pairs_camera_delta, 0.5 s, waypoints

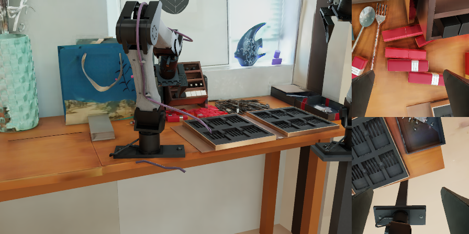R 575 -275 1288, -2 68 73, 100 0 2, 87. L -35 -83 1362, -12 46 88, 98 -10 18, 86. Camera 444, 0 -95 -31

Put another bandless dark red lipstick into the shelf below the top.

R: position x=+0 y=+0 z=+0 rotation rx=+0.1 ry=+0.0 rz=+0.0 | L: position x=-11 y=+32 z=+13 rotation rx=+3.3 ry=+3.2 rz=+2.3 grip=+1
